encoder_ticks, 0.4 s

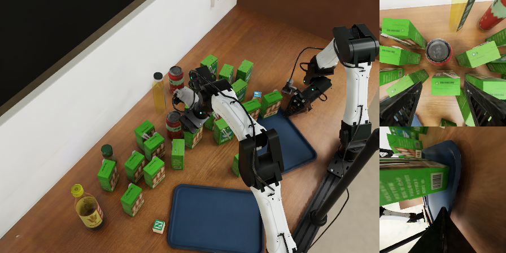R joints -45 125 57 -58 -56 -43, 251 -304 20, 34 81 -48, -17 -44 -88, 0. L joints -32 135 124 -59 -13 -27, 484 -1 130, 41 1 -91, -3 -100 -2, 81. Camera 78 580 1101, 33 -47 -82, -82 -58 0
1531,3472,2693,1393,1413,1558,0,1684,3584,3464,1379,1898,1741,81

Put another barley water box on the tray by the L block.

1528,3468,2685,1402,1461,1563,0,1678,3569,3456,1380,1895,1736,82
